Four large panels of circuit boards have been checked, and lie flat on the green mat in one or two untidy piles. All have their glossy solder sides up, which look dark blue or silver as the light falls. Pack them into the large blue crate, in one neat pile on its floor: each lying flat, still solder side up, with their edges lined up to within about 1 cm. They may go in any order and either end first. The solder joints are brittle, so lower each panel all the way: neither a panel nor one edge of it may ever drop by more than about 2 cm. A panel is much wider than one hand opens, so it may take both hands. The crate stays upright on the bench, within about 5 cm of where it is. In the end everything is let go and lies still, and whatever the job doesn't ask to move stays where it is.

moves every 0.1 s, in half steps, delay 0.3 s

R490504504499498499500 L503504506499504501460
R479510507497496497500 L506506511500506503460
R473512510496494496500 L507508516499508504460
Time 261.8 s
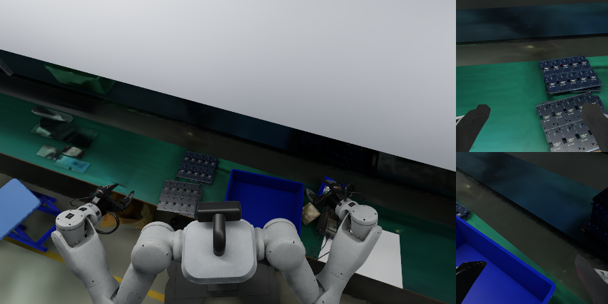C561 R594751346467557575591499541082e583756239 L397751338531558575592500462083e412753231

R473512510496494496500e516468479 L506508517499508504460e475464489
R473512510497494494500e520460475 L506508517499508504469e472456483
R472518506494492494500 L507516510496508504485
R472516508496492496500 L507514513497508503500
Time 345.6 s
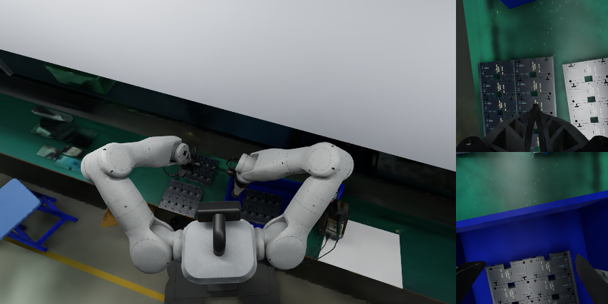C561 R514787353486599506541500591083e576666327 L465786376524596513461522411004e416666323

R476508515500498500500 L476510513500496500500
R476508515 L474510514
R476510515500496500500 L473510513
R476510515 L473510513500498500500
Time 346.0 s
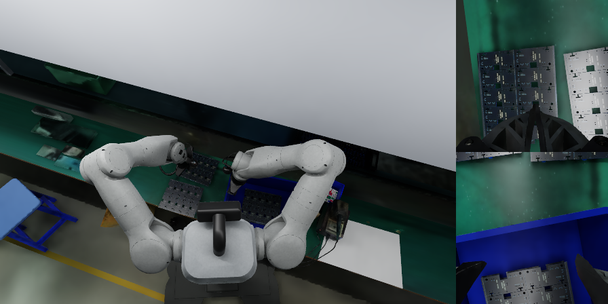C561 R510788357486599507540500592083e572667331 L460788379524596514462523410004e415668323

R484506510e494514511 L484506507e484512499
R486506511e497516511 L486508508e486514500
R486510517 L486512514501498499500
R483514523 L483516517
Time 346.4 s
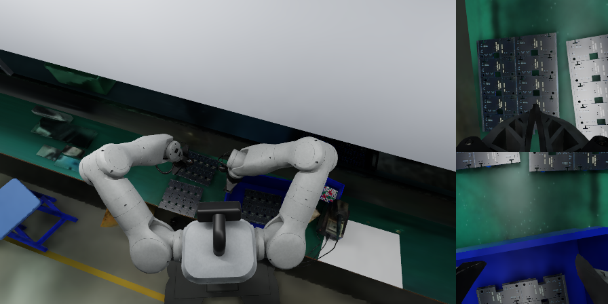C561 R506790360486599506538500592083e568669334 L455790382524596514463523410004e413669324

R483514520500496500500 L482516515
R483514520 L482516515500498500500
R484514521 L482516515
R483514520 L482516515501498499500
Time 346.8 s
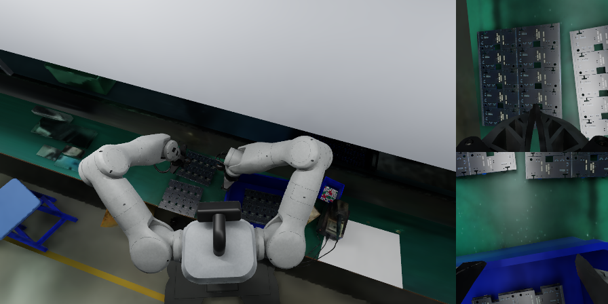C561 R502793364486599506537500593083e565673337 L452792385524596515464524410004e411673325

R483514520501498499500 L480516517
R487508513 L486510508
R491510511 L490512510500498500500
R491514517 L490516513
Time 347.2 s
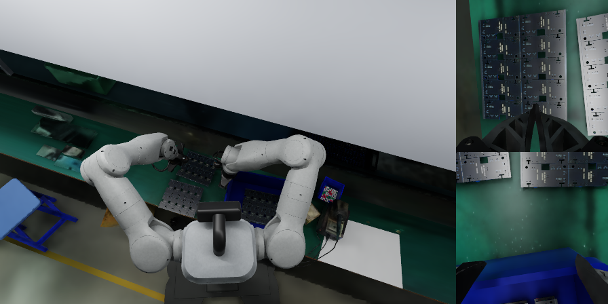C561 R500795367486599506537500593083e562675340 L449795388524596516465525410004e411675326

R489520520500498500500 L489522517
R489520520 L489522517
R490520518 L491520517501498501500
R490520518 L491520517
